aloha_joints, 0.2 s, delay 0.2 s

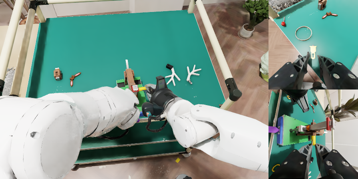R joints -27 -40 1 -105 -1 33 8, 547 -69 123, 77 36 -53, 55 5 83, 12. L joints -14 -103 72 -72 137 -23 38, 507 116 19, 33 37 -87, 74 -67 0, 26. Camera 179 6 746, 51 -5 -86, -9 -100 1
[-0.252, -1.790, 1.261, -1.265, 2.388, -0.394, 0.665, 0.30, -0.468, -0.701, 0.017, -1.824, -0.024, 0.575, 0.136, 0.14]

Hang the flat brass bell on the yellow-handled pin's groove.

[-0.220, -1.751, 1.226, -1.247, 2.456, -0.412, 0.686, 0.00, -0.468, -0.701, 0.017, -1.824, -0.024, 0.575, 0.136, 0.00]
